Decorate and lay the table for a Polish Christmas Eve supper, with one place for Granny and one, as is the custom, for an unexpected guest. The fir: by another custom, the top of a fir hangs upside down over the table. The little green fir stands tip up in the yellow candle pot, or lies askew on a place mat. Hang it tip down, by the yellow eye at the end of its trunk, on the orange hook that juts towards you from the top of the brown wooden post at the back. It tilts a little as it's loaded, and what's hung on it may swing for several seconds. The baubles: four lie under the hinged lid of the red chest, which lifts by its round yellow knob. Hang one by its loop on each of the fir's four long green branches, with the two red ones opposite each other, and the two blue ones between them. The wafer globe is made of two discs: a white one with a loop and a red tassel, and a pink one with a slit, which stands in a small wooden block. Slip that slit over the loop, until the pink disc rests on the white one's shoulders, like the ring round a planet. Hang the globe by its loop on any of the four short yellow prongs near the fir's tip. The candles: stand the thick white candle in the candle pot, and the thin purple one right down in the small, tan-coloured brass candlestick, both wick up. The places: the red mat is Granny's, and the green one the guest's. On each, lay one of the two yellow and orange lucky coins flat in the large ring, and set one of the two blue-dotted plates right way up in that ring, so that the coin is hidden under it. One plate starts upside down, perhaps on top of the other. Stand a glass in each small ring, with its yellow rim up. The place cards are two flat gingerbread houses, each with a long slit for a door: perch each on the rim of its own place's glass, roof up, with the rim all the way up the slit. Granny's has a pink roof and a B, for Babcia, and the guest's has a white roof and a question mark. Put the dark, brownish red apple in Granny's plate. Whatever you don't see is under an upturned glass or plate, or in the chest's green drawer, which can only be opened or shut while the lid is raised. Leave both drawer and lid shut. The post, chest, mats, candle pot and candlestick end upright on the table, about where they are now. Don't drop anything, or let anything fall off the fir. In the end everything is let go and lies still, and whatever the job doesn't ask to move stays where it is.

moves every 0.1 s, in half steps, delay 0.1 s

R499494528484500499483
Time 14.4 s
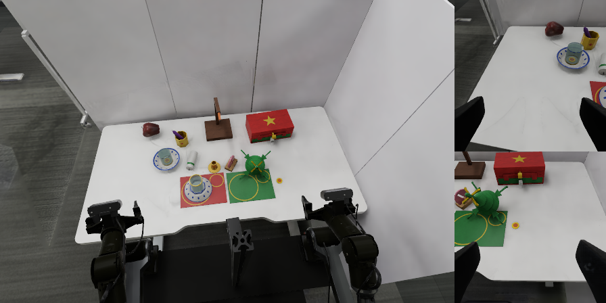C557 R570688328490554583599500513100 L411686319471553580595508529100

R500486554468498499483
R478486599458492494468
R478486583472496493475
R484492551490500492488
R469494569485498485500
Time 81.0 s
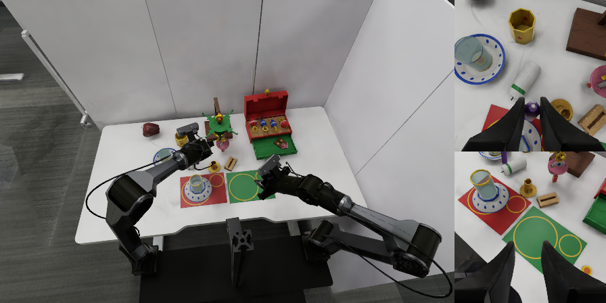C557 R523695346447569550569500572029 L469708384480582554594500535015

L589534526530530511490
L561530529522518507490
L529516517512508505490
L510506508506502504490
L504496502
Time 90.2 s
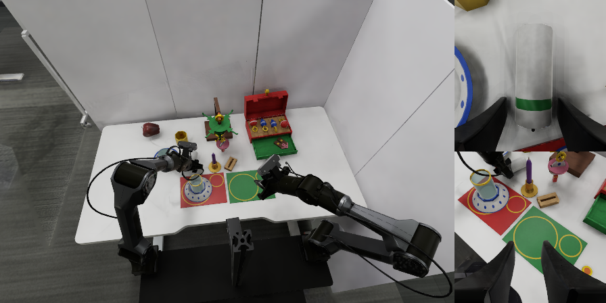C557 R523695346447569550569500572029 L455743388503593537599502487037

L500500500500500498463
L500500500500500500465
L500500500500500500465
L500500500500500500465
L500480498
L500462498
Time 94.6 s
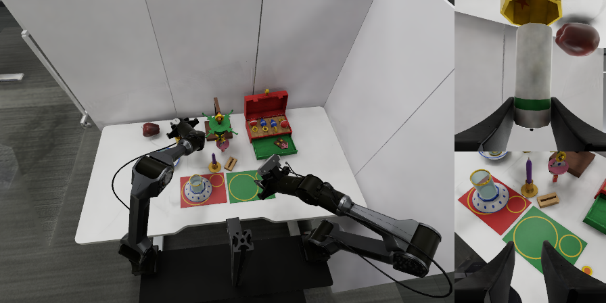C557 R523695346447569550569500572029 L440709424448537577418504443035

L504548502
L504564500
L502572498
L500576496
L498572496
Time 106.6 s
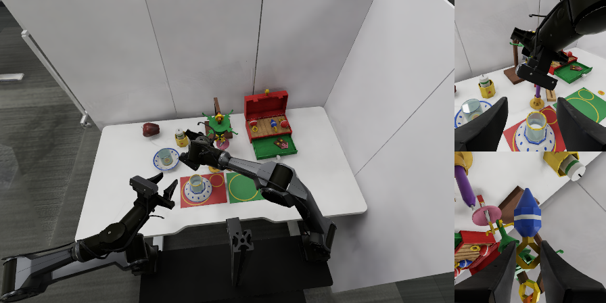C557 R475698392497570572421454541025 L450679340542526587590498457050

R513500519
R511502517
R511504515
R509504512
R506502508
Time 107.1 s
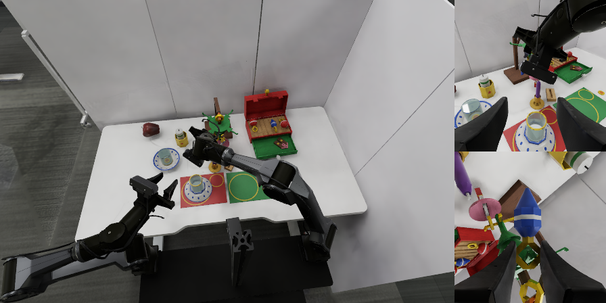C557 R478698395497570572421455541025 L450679340542526587590498457050

R502500504
hold
hold
hold
hold
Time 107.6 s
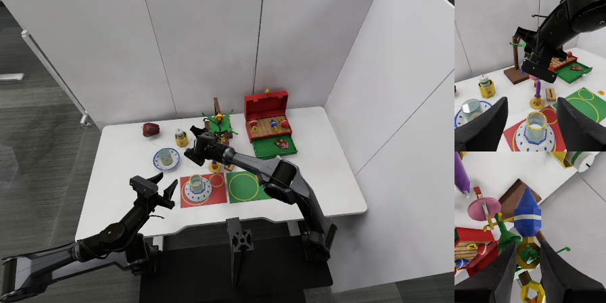C557 R478699396495570571421454541025 L450679340542526587590498457050

hold
hold
hold
hold
R500500500500500500524
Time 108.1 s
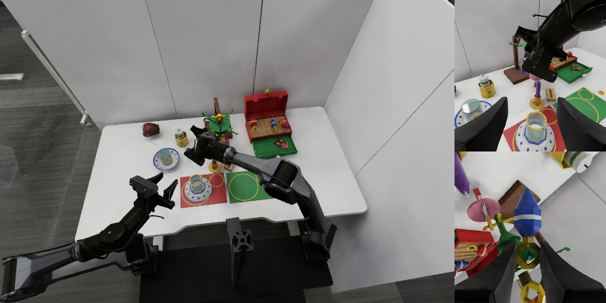C557 R478698396495570571422453541025 L450679340542526587590498457050

R500500500500500500524
R501486484500500500519
R501474470
R510456458
R516446449502500500500
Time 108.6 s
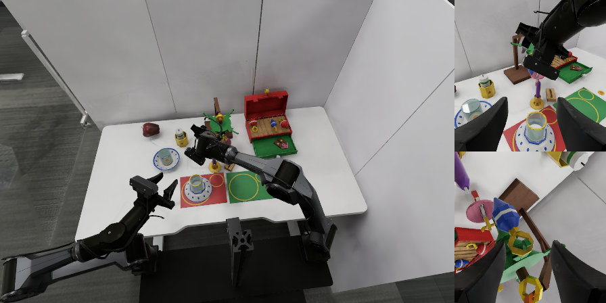C557 R479694394493569572422451540047 L450679340542526587590498457050

R555438478506498500500
R589436514510498502500
R620454545514496497500
R633472566516494493500
R633508570515490485505
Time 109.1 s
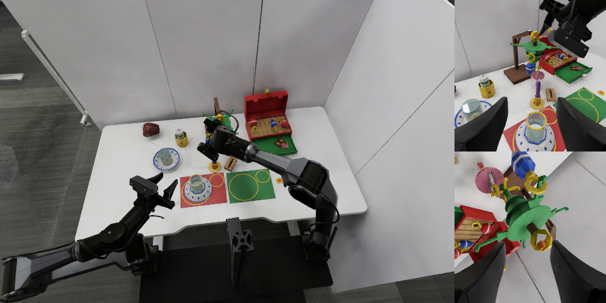C557 R497683396492565575422449536047 L450679340542526587590498457050

R627532568511486478505
R617560565507484472500
R609576565503482468500
R591592568500478466500
R579602572496476464500
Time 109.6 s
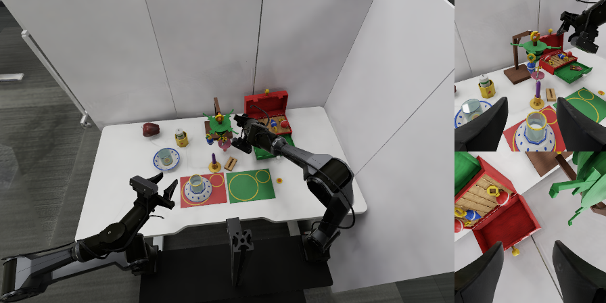C557 R524694410496564577412461527052 L450679340542526587590498457050

R554618581494474464500
R540626588492474464500
R512620595494474466500
R492606600497476470500
R480574581501480476500
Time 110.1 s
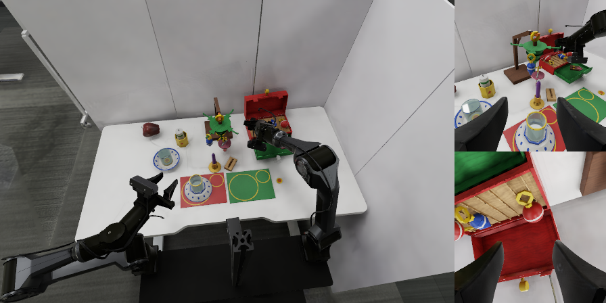C557 R532719428499569573402485513052 L450679340542526587590498457050

R479552561503486484500
R486526535504492490500
R491510520502496494500
R496504510
R498502506
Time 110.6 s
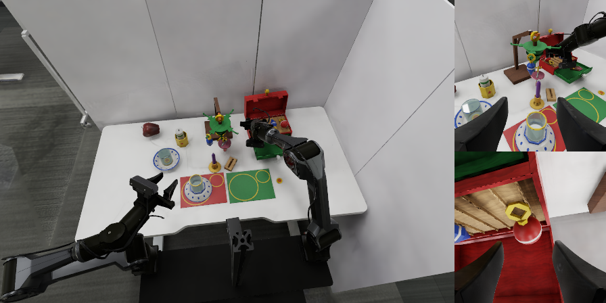C557 R530725435499568573401491507052 L450679340542526587590498457050

R498506504
R500506504
R500504502
hold
hold
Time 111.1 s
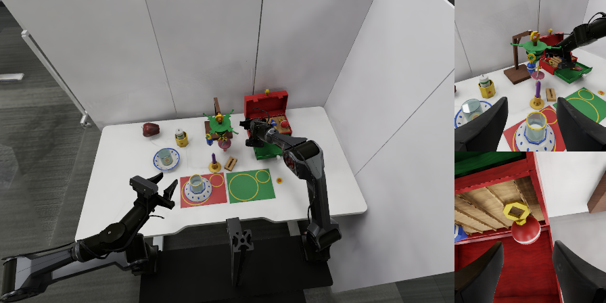C557 R529725435499568573401491506052 L450679340542526587590498457050

hold
R500506510
R501510520
R503516526502502500500
R507520528
R507522526
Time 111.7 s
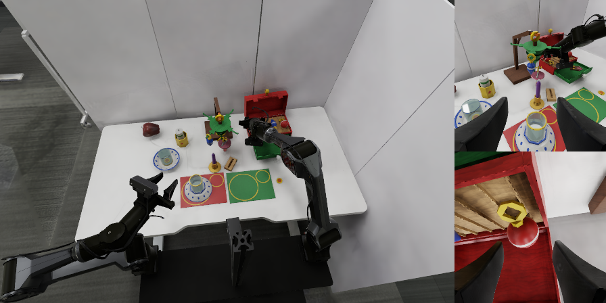C557 R529728439499568574401492506052 L450679340542526587590498457050

R507520526
R507518522
R505516518
R505514512
R506512508
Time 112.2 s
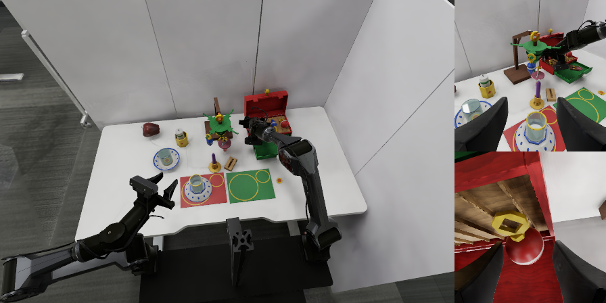C557 R529732443500567574401492507052 L450679340542526587590498457050

R504506506
R504502504
R504498504
R504498502
R504496502
R504498502
hold
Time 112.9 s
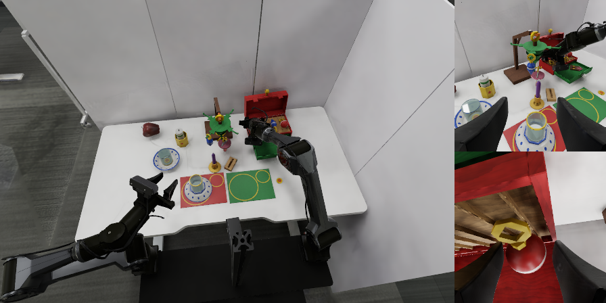C557 R530733443500568574401492508052 L450679340542526587590498457050

hold
hold
hold
hold
R500500500500500500460
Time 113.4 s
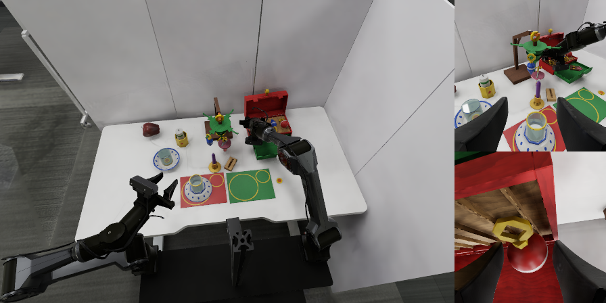C557 R530733443500567574401492507052 L450679340542526587590498457050

R500500500500500500460
R500500500500500500463
R498500500500500500464
R498500500500500500464
R498500500500500500464
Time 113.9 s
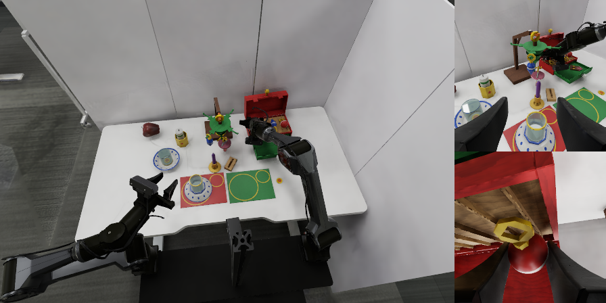C557 R530733443500567574401492507037 L450679340542526587590498457050

R500480498
R500460498
R515450471491514518490
R532446445482530537490
R544456422476546555490
R548472410471556563490
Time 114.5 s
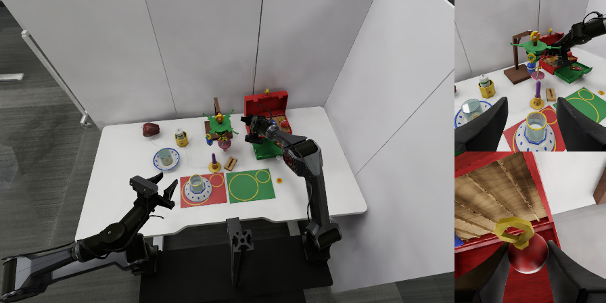C557 R532724437496572570405476520037 L450679340542526587590498457050

R540480408469558567490
R528480411471560569490
R514476417471560571490
R504472420473560573490
R491470426471558573490
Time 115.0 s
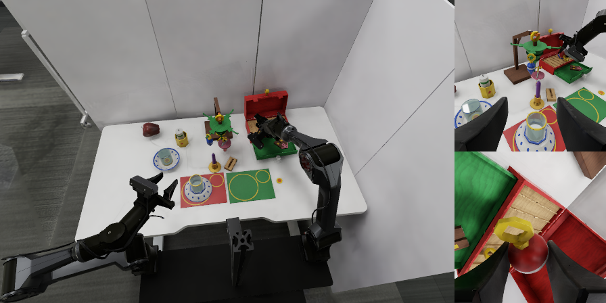C557 R537719419487580558440447560037 L450679340542526587590498457050

R483470429471558573490
R473472435469556573490
R467472438467554573490
R461474442465552574490
R454474446463550574490
